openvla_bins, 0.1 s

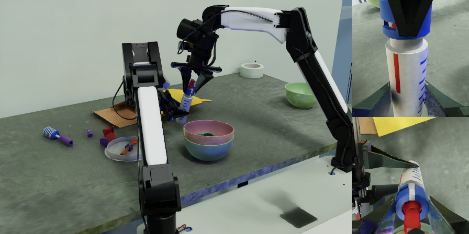R 45 -87 1333, -25 84 48, 92 5 39, 33. L 25 -22 1373, 85 23 47, 29 54 -79, 33. Camera 592, 0 -92 -38

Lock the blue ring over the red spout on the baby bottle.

128 128 128 129 128 128 141 128 130 129 127 127 129 0
